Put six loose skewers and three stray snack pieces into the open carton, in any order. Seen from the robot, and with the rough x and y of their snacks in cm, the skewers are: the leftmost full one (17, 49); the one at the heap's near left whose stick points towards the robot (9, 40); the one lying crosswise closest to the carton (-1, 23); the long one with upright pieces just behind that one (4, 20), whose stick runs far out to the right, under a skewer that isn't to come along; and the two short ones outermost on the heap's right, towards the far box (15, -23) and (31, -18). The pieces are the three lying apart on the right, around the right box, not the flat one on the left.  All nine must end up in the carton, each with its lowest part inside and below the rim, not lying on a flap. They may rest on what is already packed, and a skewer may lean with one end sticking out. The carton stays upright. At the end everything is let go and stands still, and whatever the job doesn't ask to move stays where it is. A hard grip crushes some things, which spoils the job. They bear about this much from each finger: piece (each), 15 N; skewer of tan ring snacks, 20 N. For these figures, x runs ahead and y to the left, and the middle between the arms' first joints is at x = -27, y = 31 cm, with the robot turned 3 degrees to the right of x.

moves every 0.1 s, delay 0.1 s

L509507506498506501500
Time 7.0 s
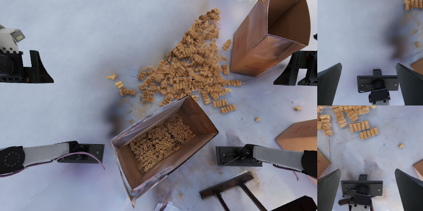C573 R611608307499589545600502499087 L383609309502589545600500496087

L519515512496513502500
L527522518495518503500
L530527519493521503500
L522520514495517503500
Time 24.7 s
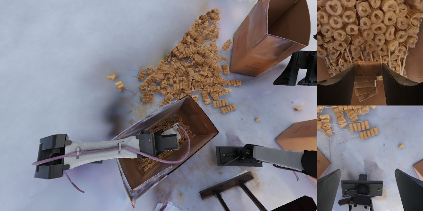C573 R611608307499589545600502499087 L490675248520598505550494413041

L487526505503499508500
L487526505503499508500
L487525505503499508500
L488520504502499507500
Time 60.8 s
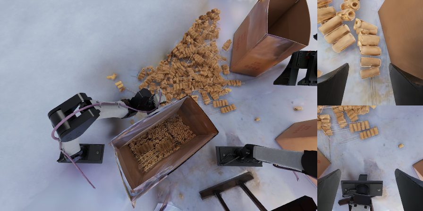C573 R611608307499589545600502499087 L496695300576564511530481406064

L502505500
L501502501
hold
hold
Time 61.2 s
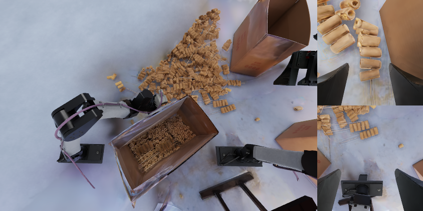C573 R611608307499589545600502499087 L497697300575565512532481407064

hold
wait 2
L505505498500501500500
L509510496499502500500
L508509496
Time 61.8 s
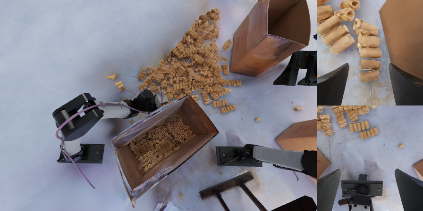C573 R611608307499589545600502499087 L498698300575566512531481407064

L506507498
L507505501500501500500
L508506502
L507508501
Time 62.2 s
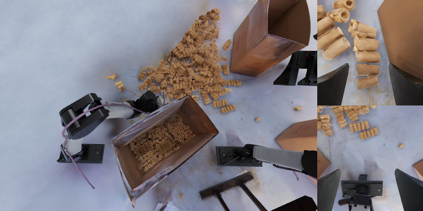C573 R611608307499589545600502499087 L500701299574566510530480407064

L503506499
L502505500500501500500
L504504501
L504504502
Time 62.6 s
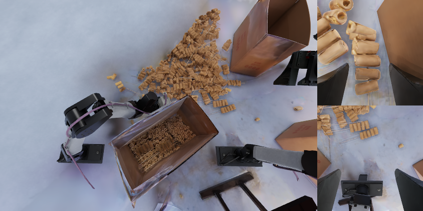C573 R611608307499589545600502499087 L501703299574567509530480407064

L502505503500500500500
L501503505
L501501505
L500501504
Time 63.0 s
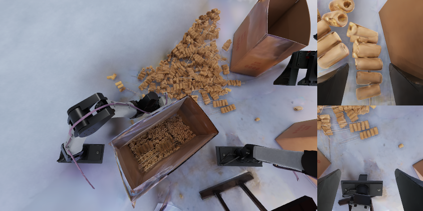C573 R611608307499589545600502499087 L502705299574567509530480407064

L499501503
L498500503
L498500503
L498500503
L499500502
hold
L499500501500500500494
L499500501500500500494
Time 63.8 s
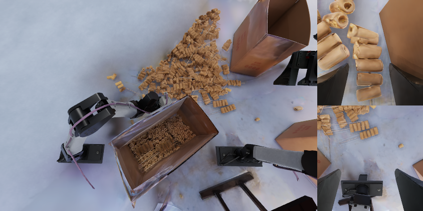C573 R611608307499589545600502499087 L502705300574567509530480407063

L499500501500500500489
L499500501500500500489
L500500500500500500489
L500500501500500500489
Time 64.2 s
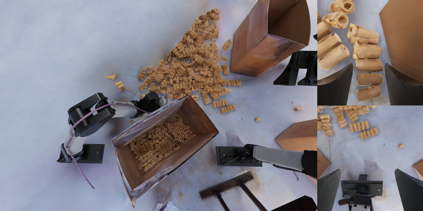C573 R611608307499589545600502499087 L502705300574567509530480407049

L499500501500500500489
L499500501500500500489
L499500501500500500494
L499500501500500500494
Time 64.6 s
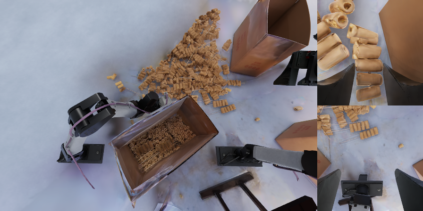C573 R611608307499589545600502499087 L502705300574567509530480407044

L497499499500500500494
L494497498500500500504
L491493496
L489490494
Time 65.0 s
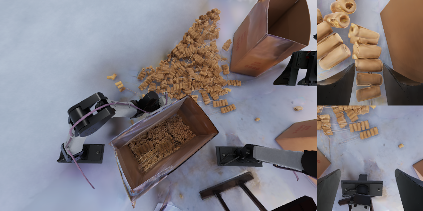C573 R611608307499589545600502499087 L502705300574567509530480407044

L488479493
L489469494
L491451504501499499500
L492437515503498497500
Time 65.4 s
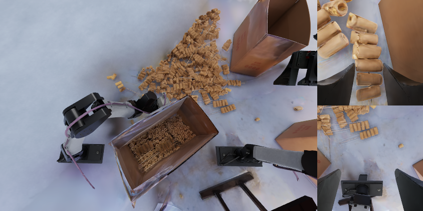C573 R611608307499589545600502499087 L498703298571570508531479407044

L494423520505497495500
L497413522506496493500
L504430517506498493500
L508452511506499493500
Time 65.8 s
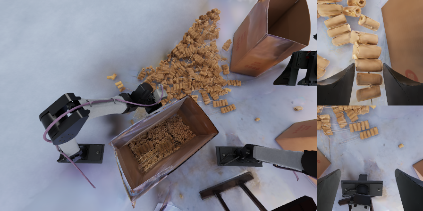C573 R611608307499589545600502499087 L494685303570571511535479409044

L505476504504500495500
L501487499502501498500
L501487499502501498500
L501487499502501498500
L502487499502500497500
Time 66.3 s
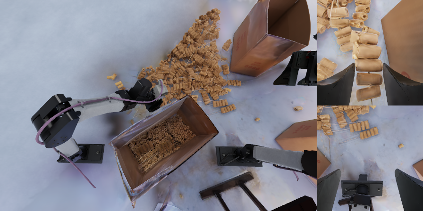C573 R611608307499589545600502499087 L495680305572568513535481408044

L502488499
L501493498
L500500498
L499503497
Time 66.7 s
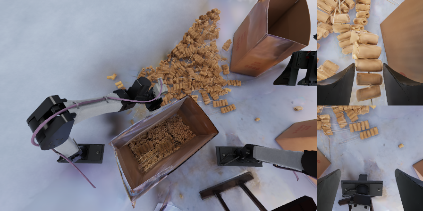C573 R611608307499589545600502499087 L496676306574566515534482408044

L499504497
L499503497
L500502499
hold
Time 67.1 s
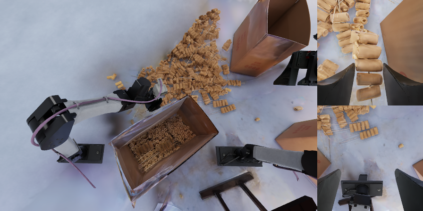C573 R611608307499589545600502499087 L495676305574566514534482408044

hold
L504487502
L507474505498499499500
L515450510498498497500
L525426517500497493500
L529413517500497491500
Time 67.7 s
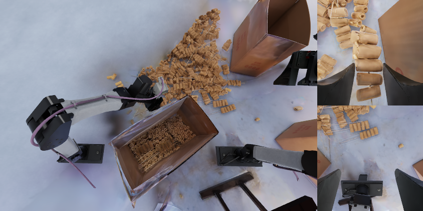C573 R611608307499589545600502499087 L495672305571570512536478409044

L527411515500497491500
L525415510499497491500
L523417506498496492500
L523419499498496492500
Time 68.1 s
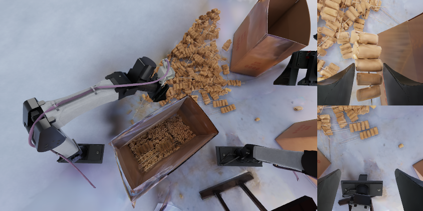C573 R611608307499589545600502499087 L502646310574566513538475411044

L525423492498496493500
L525434478498496495500
L525444472498495497500
L522470468498494501500
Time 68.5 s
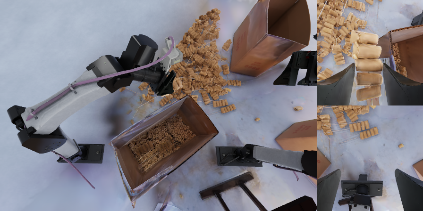C573 R611608307499589545600502499087 L508617305579560514538471412044

L519489468499493503500
L516503468500492506500
L510504479500493505500
L508506480502493504500
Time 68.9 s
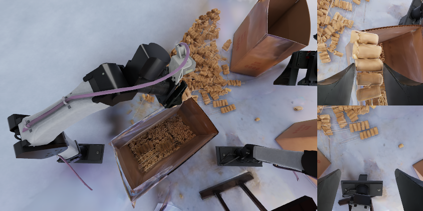C573 R611608307499589545600502499087 L514612290578562514539470413044

L506509478504493504500
L505514469504493506500
L502511474504494505500
L499513479504493504500
